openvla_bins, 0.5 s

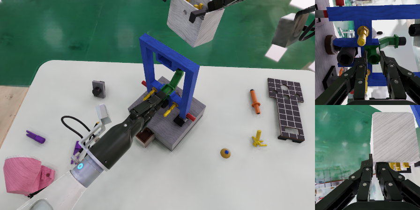R 126 -220 429, -52 -11 85, -80 40 -44, 4. L 10 -21 558, 66 -67 35, -2 -48 -88, 22. Camera 651, -3 -49 -87

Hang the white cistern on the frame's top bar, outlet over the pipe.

115 152 116 155 130 80 0 128 128 128 128 128 128 26
